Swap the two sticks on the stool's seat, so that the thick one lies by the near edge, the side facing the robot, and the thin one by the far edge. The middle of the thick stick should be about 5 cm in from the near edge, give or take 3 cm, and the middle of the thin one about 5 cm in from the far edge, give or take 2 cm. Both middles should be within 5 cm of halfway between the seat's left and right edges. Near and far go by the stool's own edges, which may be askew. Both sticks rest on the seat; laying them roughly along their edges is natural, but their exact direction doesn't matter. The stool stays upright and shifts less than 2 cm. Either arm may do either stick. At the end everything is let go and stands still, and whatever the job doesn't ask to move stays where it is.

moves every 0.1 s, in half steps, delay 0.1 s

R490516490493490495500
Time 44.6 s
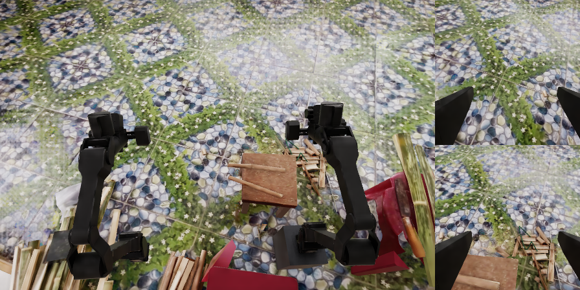C560 R575679372500565576600498501086 L417677368495563577600499507086

R482534479488482492500
R469560463479468484490
R460576450472460481490
R450592438465450476489
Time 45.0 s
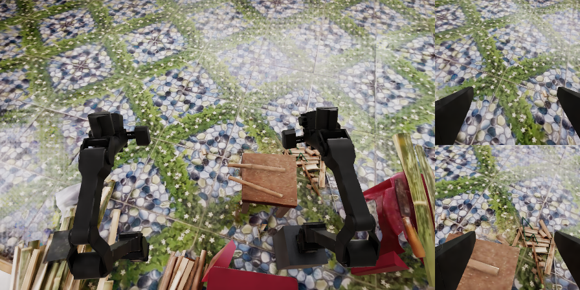C560 R571688367494573568598492517076 L417677368495563577600499507086

R445600433463446474500
R442608427460440471488
R441612425458440469494
R444610427458440471488
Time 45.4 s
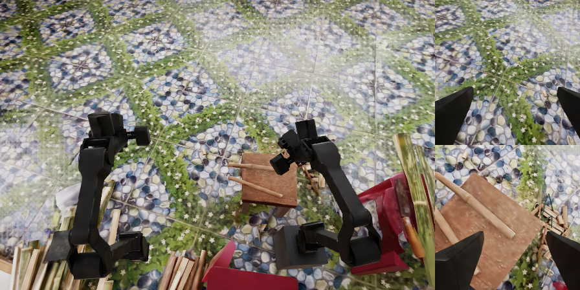C560 R560707353487590542581485556060 L417677368495564577600499507086

R444606431460442473495
R451596436465448476491
R456586441467454478500
R470564457476466482494
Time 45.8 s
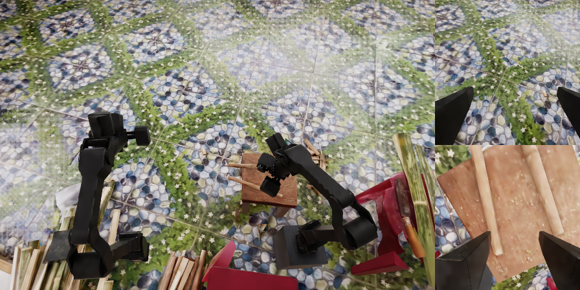C560 R549727339494599512551493585045 L417677368495564577600499507086

R476548468481474487500
R489524484491486494500
R497510494497494496500
R500500502
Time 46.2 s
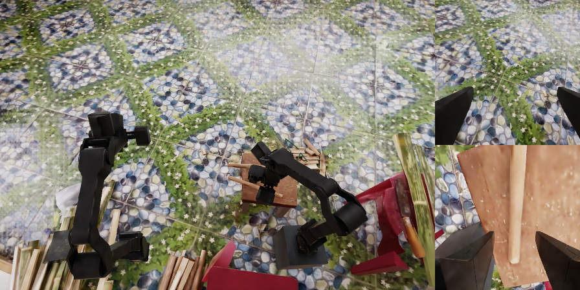C560 R545735334501600501537499593041 L417677368495564577600499507086

hold
hold
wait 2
R498514502500502500500
R495524505500504500500
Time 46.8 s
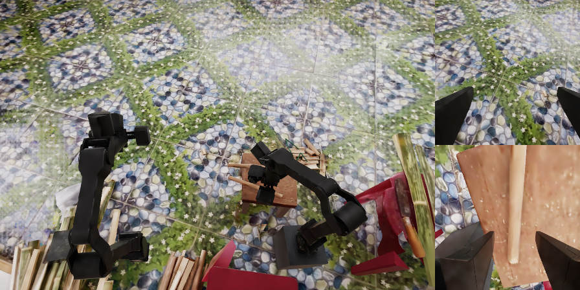C560 R545736334501600501537499593041 L417677368495564577600499507086

R495536505500504500493
R497540505500502502493
R500532502500500500493
R498518500
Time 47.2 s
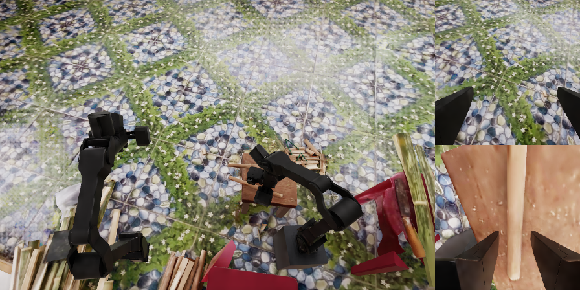C560 R545742335501600501539499592032 L417677368495564577600499507086

R500508500
hold
hold
hold
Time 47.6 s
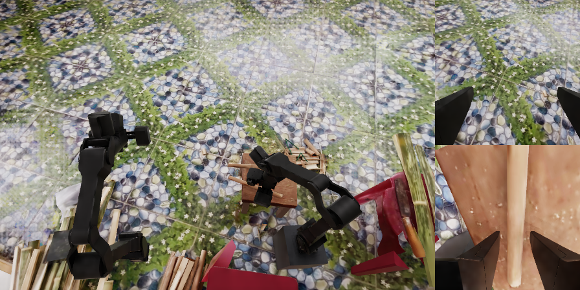C560 R545744335501600501539499592030 L417677368495564577600499507086

hold
R498502502
R500506500
R500508500
R500508500
R500508500
R500508500
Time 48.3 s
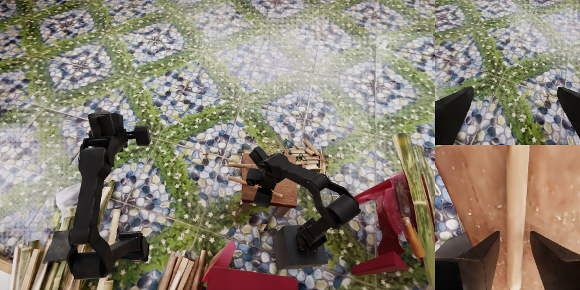C560 R545746335501600501539499592030 L417677368495564577600499507086

R500508500
R500508500
R500500500
hold
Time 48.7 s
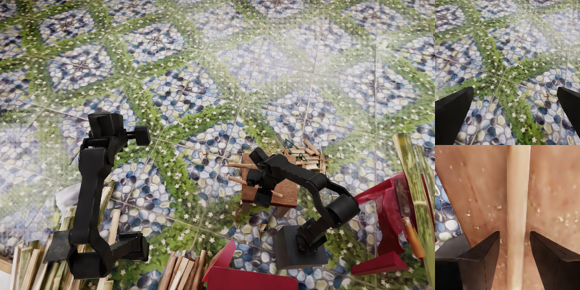C560 R545746335501600501539498592030 L417677368495564577600499507086

R500500500
hold
R500500500500500500495
R500498500500500500495
R498498502500500500492
hold
R500500500500500500493
